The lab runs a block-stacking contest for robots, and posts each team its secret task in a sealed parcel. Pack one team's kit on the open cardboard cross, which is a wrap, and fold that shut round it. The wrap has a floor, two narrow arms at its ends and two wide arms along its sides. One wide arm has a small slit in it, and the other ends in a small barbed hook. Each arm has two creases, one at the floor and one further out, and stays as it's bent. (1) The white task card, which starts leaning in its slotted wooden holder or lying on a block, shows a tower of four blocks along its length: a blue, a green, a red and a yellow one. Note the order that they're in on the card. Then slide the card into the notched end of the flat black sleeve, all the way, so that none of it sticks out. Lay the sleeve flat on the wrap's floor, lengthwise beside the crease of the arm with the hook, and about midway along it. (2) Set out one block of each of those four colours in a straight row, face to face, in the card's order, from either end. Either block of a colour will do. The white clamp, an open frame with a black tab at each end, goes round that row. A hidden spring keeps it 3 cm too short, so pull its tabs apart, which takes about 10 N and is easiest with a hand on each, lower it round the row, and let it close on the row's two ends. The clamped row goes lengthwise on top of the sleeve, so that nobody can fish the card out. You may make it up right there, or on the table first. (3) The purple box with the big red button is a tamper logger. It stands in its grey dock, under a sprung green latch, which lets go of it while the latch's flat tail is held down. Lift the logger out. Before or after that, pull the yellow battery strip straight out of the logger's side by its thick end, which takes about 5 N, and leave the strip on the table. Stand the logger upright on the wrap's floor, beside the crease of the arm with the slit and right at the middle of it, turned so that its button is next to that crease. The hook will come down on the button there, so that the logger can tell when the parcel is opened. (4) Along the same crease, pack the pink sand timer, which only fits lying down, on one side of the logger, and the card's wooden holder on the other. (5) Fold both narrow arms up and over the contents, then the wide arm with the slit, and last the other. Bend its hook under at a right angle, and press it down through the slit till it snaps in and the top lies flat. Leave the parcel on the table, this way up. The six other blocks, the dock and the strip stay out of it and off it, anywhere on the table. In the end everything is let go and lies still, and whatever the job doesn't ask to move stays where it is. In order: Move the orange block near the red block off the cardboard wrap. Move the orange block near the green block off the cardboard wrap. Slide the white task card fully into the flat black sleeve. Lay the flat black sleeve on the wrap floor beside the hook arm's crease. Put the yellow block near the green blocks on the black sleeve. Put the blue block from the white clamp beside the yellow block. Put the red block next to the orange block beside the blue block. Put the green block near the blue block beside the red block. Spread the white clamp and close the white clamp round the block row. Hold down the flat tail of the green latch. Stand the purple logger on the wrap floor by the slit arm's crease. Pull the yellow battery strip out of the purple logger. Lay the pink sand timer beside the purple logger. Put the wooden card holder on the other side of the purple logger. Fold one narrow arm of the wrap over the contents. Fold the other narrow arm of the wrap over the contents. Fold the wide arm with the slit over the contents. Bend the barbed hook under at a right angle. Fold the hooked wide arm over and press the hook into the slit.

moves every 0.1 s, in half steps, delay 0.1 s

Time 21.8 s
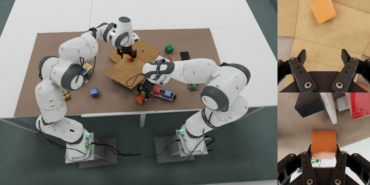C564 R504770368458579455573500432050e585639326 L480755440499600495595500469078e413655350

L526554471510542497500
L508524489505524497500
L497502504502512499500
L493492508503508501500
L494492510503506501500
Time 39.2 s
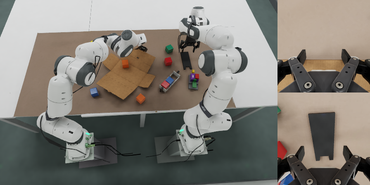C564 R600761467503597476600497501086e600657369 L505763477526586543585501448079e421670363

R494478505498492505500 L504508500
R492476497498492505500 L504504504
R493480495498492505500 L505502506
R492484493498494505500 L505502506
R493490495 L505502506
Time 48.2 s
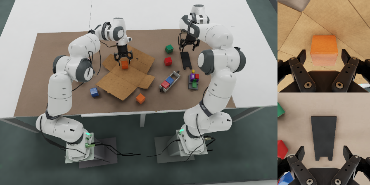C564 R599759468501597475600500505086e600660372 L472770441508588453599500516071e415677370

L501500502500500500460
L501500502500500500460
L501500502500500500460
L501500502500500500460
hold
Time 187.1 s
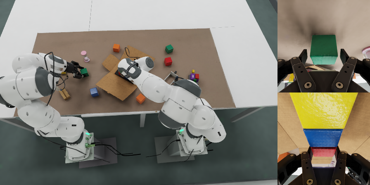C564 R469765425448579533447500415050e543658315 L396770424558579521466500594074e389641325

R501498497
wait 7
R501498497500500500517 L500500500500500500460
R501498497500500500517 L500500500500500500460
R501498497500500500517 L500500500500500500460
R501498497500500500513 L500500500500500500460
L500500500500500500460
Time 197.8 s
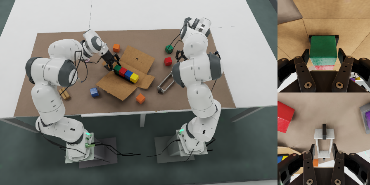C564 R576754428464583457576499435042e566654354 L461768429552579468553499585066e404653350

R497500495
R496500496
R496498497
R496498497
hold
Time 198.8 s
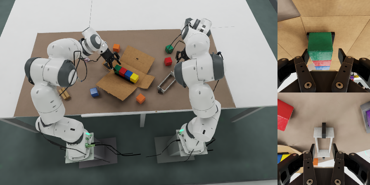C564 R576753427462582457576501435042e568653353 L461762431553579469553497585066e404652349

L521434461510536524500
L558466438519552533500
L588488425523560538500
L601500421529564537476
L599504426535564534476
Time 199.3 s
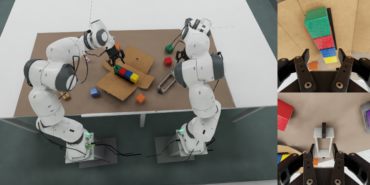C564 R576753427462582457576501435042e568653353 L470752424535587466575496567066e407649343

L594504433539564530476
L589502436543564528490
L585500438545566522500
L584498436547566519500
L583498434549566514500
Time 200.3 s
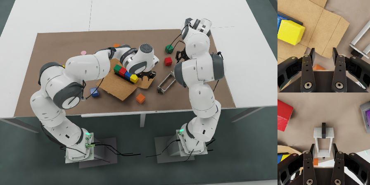C564 R576753427462582457576501435042e568653353 L515754397504600506599497485042e419647330

L583496434548572489500
L585496433547572486500
L572496442539564485500
L558496451533554486500
L528496471522536491500
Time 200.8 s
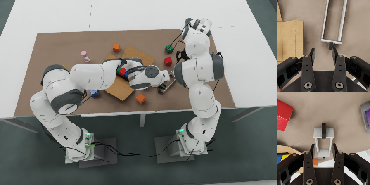C564 R576753427462582457576501435042e568653353 L535754385522594527583497445042e421646326

L506496486514520497500
L494496496509512500500
L489494501509508500500
L489494501507506501500
L487496502507504501500
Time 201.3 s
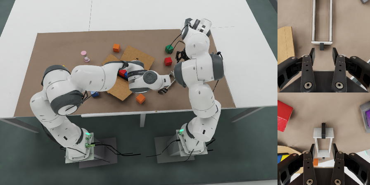C564 R576754427463582457576500435042e567653354 L539754382528591530577498436042e422646325

L487496500505502502500
L487496500
L489496501
L494496501
hold
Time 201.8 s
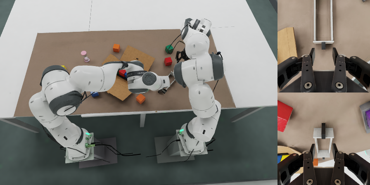C564 R576754427463582457576500435042e567653354 L537753382527591532575501434042e421646324

hold
L504502498
L504502500
hold
hold
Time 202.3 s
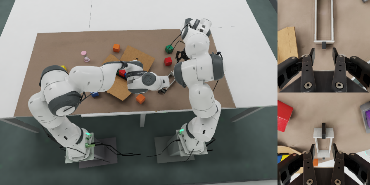C564 R576754428463582457576500435042e567653354 L537753382527591532576500435042e421645324

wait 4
R492528493 L508532507
R486554485 L512560512
R481574480 L517582516
R479588475 L522592518
R479582477 L523584520
R481570480 L527570518
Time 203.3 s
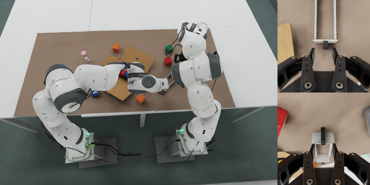C564 R574762425465582455576498436042e565655355 L537763383527591532576501435042e424648328

R485546487503502505500 L527540513
R487526495504502507500 L525518510
R488514499505504506500 L521504507
R489508501506504508500 L519498506
R488506499506504508500 L514498506
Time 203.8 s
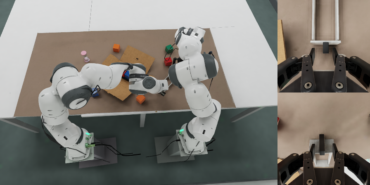C564 R574768423466582455577496436042e562657356 L538770385527591531576500435042e428651332

R487506497504504509500 L514500506
R489504496504502507500 L512500505
R494502496 L510502502
R495498498 L505504502
R495496498 L501504502
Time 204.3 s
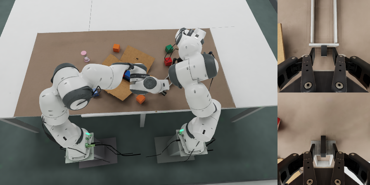C564 R573770423463582457576500435042e562657356 L540769385528591532576500435042e429652332

R495494498
R496494497
R496494497
R497496499
hold
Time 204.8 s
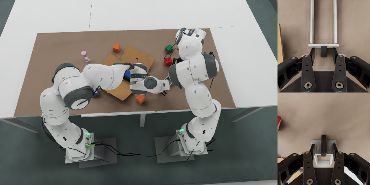C564 R572769423462582457576501435042e562657355 L540770386527591532576500435042e429652332

hold
hold
hold
R502502499499500498460 L497498499500500500460
R502500499499500498460 L497498499500500500460
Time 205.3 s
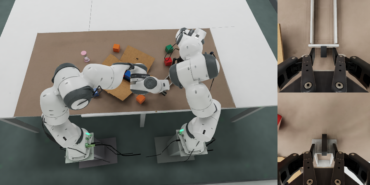C564 R572769423462582457576501435042e563656355 L540770386527591532576500435042e429652332

R502500499499500498460 L497498499500500500460
R502500499499500498474 L497498499500500500473
R502500499499500498488 L497498499500500500487
R502500499499500498488 L497498499500500500488
R502500499499500498488 L497498499500500500488
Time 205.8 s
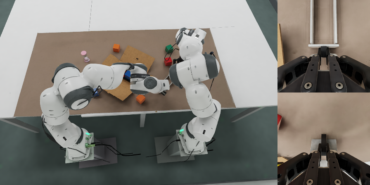C564 R572769423462582457576501435013e563656355 L540770386527591532576500435013e429652332

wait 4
R502476499 L498474501
R502450499 L498452501
R502426499 L496428502
R499410498498502501490 L492410502500502500490
R487394500496510502490 L471394510498510501490
R477386498494516501490 L452384520497518499490
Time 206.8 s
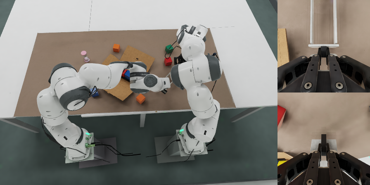C564 R573761424463583458575500434013e565653351 L540762386528590532576500434013e425650330

R461378497493526499490 L424378531496528497490
R446372495493530499490 L405374538496534497490
R438380493493534499490 L395384541496538497490
R434388488492534502490 L393394540498538496490
R437414485490534503490 L397418540496538496490
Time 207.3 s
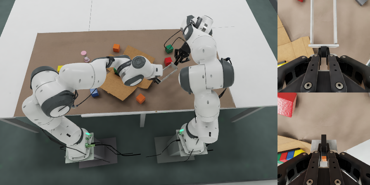C564 R566740425458584465561497421013e571646340 L528741394534591523562497422013e413642321

R437434485490536503490 L400440541496540496490
R436462487490538503490 L402466546494540496490
R437480486492538502490 L405486547493540495490
R437492486493538499490 L410498549491540496490
R440498487496540496490 L415504549490540494490
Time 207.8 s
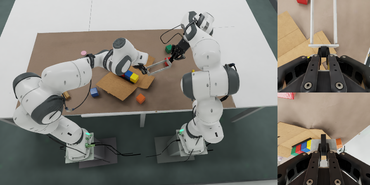C564 R555730423449581470540492409013e570644331 L510730403540591512540494409013e405639313

R439498490496540493490 L418502552490540494490
R441498494498540492490 L424500553490542494490
R442500495498540492490 L430498557488542495490
R445502498499542494490 L436500561487542493490
R448504499499542494490 L443502564487544493490
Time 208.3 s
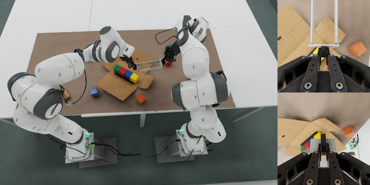C564 R540729420443579478518485403013e560647322 L492730412540592498517491402013e403640316

R449504501501544493490 L447504569487544491490
R449504501501544493490 L450504570489544492490
R447502502501544493490 L451504571489544492490
R443506502501544493490 L452504571489544492490
R441508503502544495490 L451506571488544495490
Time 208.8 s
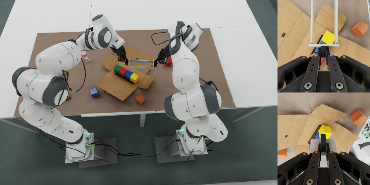C564 R527729418440579488493479402013e552651312 L479731422539591483493485401013e404642327

R436516503502544495490 L453512572489544496490
R436522503502546495490 L456518573490546498490
R435532503503546496490 L458528572492546497490
R433540504503544496490 L458536572492546497490
R430546503503544496490 L460542571490546498490
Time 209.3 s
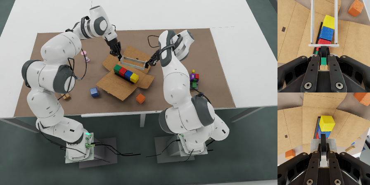C564 R513732417438578500469475409013e547657300 L467734433532590469468480407013e405648342

R429546506502544495490 L461544571490544498490
R451546500504532494490 L475544548492534497490
R473546495506520495490 L487544527496522496490
R491546491507510496490 L494544510497512495490
R497546486505504497490 L492540497500508496490
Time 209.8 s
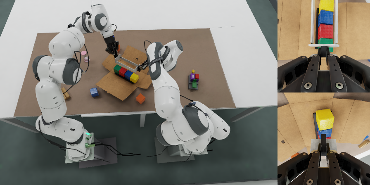C564 R501740415440579511450473417013e543663291 L459742440524588459452475416013e407657356

R502534490505502497490 L495528498503506496490
R504524496505500497490 L496520502503504496490
R506516499507500496490 L498512505504504496490
R508512503507500496490 L497508508504504496490
R508512503507500496490 L497508508504504496490
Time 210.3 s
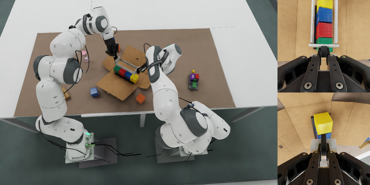C564 R500743413439579511449473418013e542665289 L459745439523588458451473417013e407658356

R508512503507500496490 L497508508504504496490
R508510503507500496490 L499506507504504496490
R508508503505498497490 L498506505
R508506503 L497502504
R509504500
R509502500
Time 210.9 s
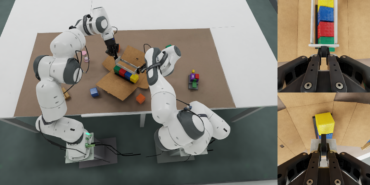C564 R500745414440579514448476418013e541667287 L459746440524588459449476418013e407658356

R509502500
R509502500
R509502500
R509502500
R508502498
R508502498
R508502498
R519502493 L487500506
R529502486 L477500512
R539504479 L467500519
R547504472 L456500524
R550502471 L451500527
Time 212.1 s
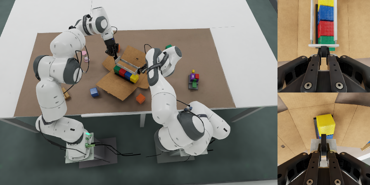C564 R502745413440579514449477417013e541668286 L458746440524588460448476418013e406658356

R552502470 L447500528
R554502469 L446500531
R556504468 L445502534
R545512469 L451508527
R535520471496500496490 L458516519
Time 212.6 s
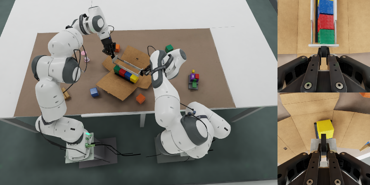C564 R507745409439578515450477417013e543668282 L453746442525588460449477417013e405658357

R530530471496500496490 L453524519
R530538471496502496490 L451530518
R529542472495502494490 L450534516
R527546473495500494490 L448536517
R530538479496500493490 L448528521
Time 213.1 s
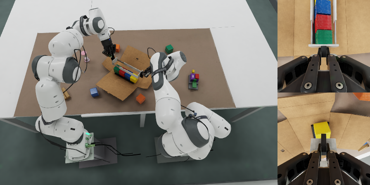C564 R506747407438577514450476417013e544668280 L453749440525587458447476419013e405658357

R531532482496500493490 L450520525
R533526486497500495490 L452512528504496503490
R534522488497500495490 L454510529504496503490
R523514502497500495490 L470502526504496503490
R514508515497500495490 L487494522504496503490
R514508515497500495490 L487494522504496503490
R512508514497500495490 L487494522504496503490
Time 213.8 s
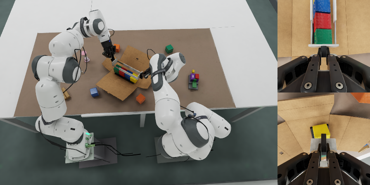C564 R505748406439578514450476417013e544668280 L453751439525587457447475419013e405658357

R512508512497500495490 L484496521504496503490
R513508509496500496490 L481496521504496503490
R513508509496500496490 L481496521502496504490
R515508508496500496490 L481496521502496504490
R515508508496500496490 L481496521502496504490
R515508508496500496490 L481496521502496504490
R515508508496500496490 L481496521502496504490
R515508508496500496490 L481496521502496504490
R514508506496500496490 L481496521502496504490
R514508506496500496490 L481496521502496504490
R514508506496500496490 L481496521502496504490
R519514502496500496490 L470500521502496504490
R522522496496500496490 L462506523502496504490
R528528488496500496490 L453510526502496504490
R531534482496500496490 L444516526
R530538480496500496490 L446520522
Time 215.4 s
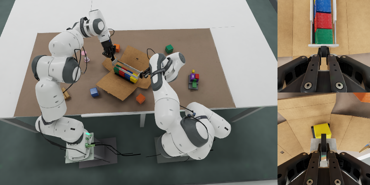C564 R505748407439578515450476417013e544668280 L452751439525587458447476419013e405658357

R528542480496500496490 L447524520
R528544480495500494490 L447524520
R528544480495500494490 L447524520504496503490
R528544480495500494490 L447524520504496503490
R527544478495500494490 L447524520504496503490
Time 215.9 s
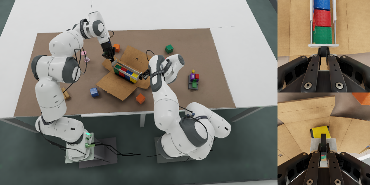C564 R504751405439578515450476417013e543669280 L451754438525587457447475419013e404658357

R527544478496500496490 L446522518504496503490
R527544478496500496490 L446522518504496503490
R527544478496500496490 L446520518504496504490
R526544476496500496490 L445520516504496504490
R527546478498500492490 L446522518509496500490
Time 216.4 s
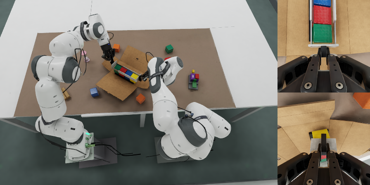C564 R504755404439578515449476417013e543670280 L450758437525587457447475419013e404658357

R528548480502500490490 L446524518513496498490
R528548480505500488490 L446524518516496496490
R530546479507500487490 L448522517518494496490
R530544479509500487490 L449520519518494496490
R532544480508500485490 L451520518517494494490
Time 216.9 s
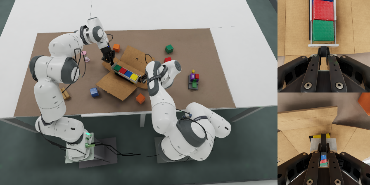C564 R503760404441578519449482416013e543671278 L450762437527588461446481418013e404657355

R532544480508500485490 L450520520519494493490
R533544481508500485490 L452522520519494493490
R533546481510502484490 L450522520519494493490
R533546481511502486490 L451520522519496493490
R533544481511502486490 L453520521519496493490
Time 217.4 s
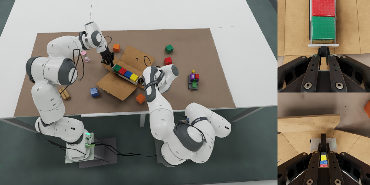C564 R502764403445580526448492415013e543675274 L449767436532589469445491417013e403654352

R533544481510502484490 L453520521519494493490
R534542483505502487490 L454520520514494497490
R532540484499502489490 L456520520511494499490
R533540486496502491490 L459520520507494501490
R531540487494502492490 L461522521504494500490
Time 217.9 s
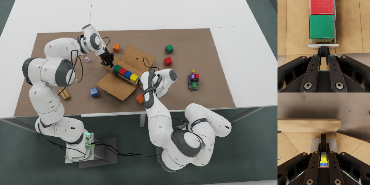C564 R502766403448579532448500415013e543680269 L449767436536590475445499417013e402651349

R524534490494502492490 L470522517504494500490
R517532494494500492490 L478520513503494501490
R510528497494500492490e495486518 L486518507503494501490
R504524500494500492490 L493516504503494501490
R498520505494500492490 L500514500503494501490
R491516509494500492490 L504512498503494501490
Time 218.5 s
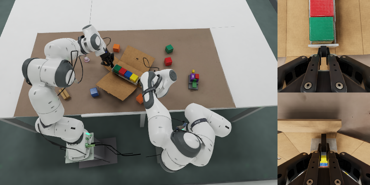C564 R502766403448579533448501415013e542680269 L450767435536590476444500417013e402651348

R486512512492500493490 L505510497503492501490
R481510512492500493490 L507508496501492502490
R485506510492500493490 L502504499501492502490
R489502505492502493490 L498498501499492503490
R487496502492502493490 L498494501498492501490
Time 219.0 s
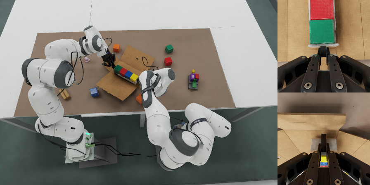C564 R501766405449579533448502415013e541680271 L452767434536590477444501417013e402650347

R487492502490502494490 L500490500498492501490
R487492502491502496490 L500490500498492501490
R488490504492502497490 L501488502498492501490
R488492504492500497490 L501488502498492501490
R489490505492500497490 L502488504498492501490
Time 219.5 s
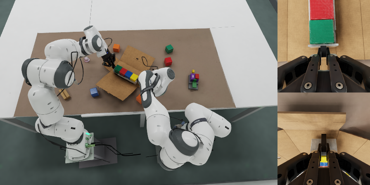C564 R501765405450580533448502415013e541680271 L452767434536591477444501417013e402650347

R489492505492502497490 L502488504498492501490
R488492504492502497490 L501488502498492501490
R488492504492502497490 L501490502498492501490
R488492504492502497490 L501490502498492501490
R487494502493500499490 L501490502498494501490
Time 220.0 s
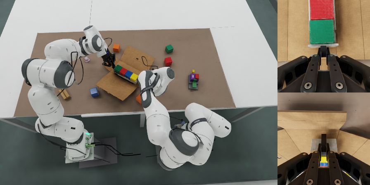C564 R501765406451581532447502415013e541680271 L452766434536591477445501417013e402650346

R487496500 L501492502
R487500497 L504494500
R490502494 L505496497
R491502491 L507498496
R491502491 L509498496
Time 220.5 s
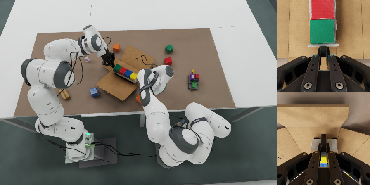C564 R500764407452582531447501415013e540679273 L451766435536591478447500415013e402650346

R492502493 L509498496
R493500495 L507498496
R493500495 L507498496
R494498496 L507498496
R494498496 L507498496
